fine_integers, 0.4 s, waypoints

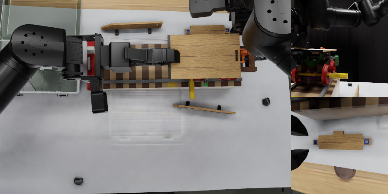R 533 -308 54, 1 -26 -97, 100 4 0, 26. L 421 -120 143, 0 -99 12, 1 -12 -99, 4. Camera 295 -1 699, 7 -10 -99, -1 -100 9
53286,-30782,5377,20386,21229,-2668,2570,42085,-12001,14254,104,20710,-23462,405

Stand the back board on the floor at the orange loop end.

53178,-31267,1635,20486,21144,-2846,2738,42069,-12015,14267,102,20712,-23470,0
